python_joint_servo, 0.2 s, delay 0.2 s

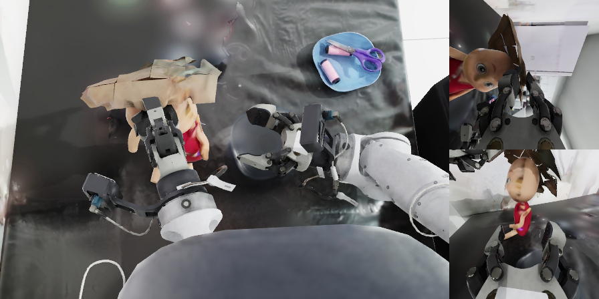R joints -28 -61 -8 -51 -45 -40 -54, 472 -22 124, 22 97 11, 97 -21 -9, 79. L joints 80 -87 -45 -113 -8 23 66, 459 115 273, 95 32 -7, 7 2 100, 9. Camera 150 20 986, 32 -1 -95, -2 -100 0
right.servo_j([-0.496, -1.059, -0.137, -0.892, -0.785, -0.692, -0.946])
right.gripper.move(0.079)
left.servo_j([1.389, -1.520, -0.789, -1.968, -0.138, 0.397, 1.149])
left.gripper.move(0.009)

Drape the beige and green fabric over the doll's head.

right.gripper.move(0.080)
left.servo_j([1.445, -1.444, -0.714, -1.884, -0.029, 0.149, 1.179])
left.gripper.move(0.000)
